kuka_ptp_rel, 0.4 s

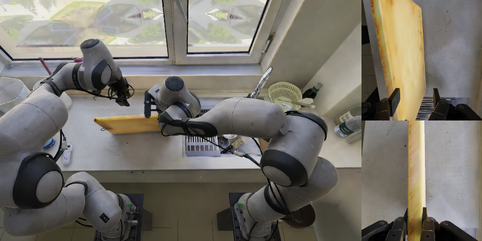R joints 24 6 24 -122 0 144 -45, 416 126 495, 16 25 -95, 98 3 17, 21. L joints -41 -19 34 -129 2 114 -100, 468 281 573, 0 -14 -99, 100 -1 0, 55. Camera -99 19 1387, 48 0 -88, -1 -100 0

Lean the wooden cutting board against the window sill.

R: PTP_REL {A1 -2.01, A2 5.51, A3 0.51, A4 8.00, A5 1.08, A6 -6.46, A7 -1.73}
R: GRIP(0.0)
L: GRIP(55.9)
